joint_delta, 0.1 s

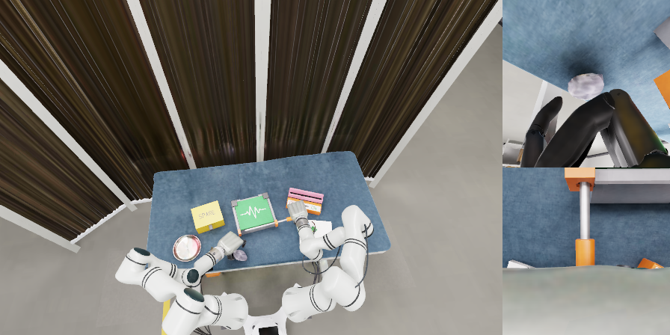R joints 56 -85 10 -115 -12 84 -68, 393 -196 68, -3 20 -98, 99 15 0, 17, tips -17 98 106, -35 114 132, -30 86 77, -42 85 60, -61 80 54. L joints -40 -81 -2 -115 60 47 55, 261 94 51, -30 -30 -91, 69 -72 2, 61, tips 13 85 124, 34 135 144, 31 83 84, 45 84 68, 61 80 58. Camera -95 34 1296, 55 -3 -83, -10 -99 -3

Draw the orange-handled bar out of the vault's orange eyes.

R464557474506458437532488t500500500i500500500 L498504514483489541573499t500500500i500499500
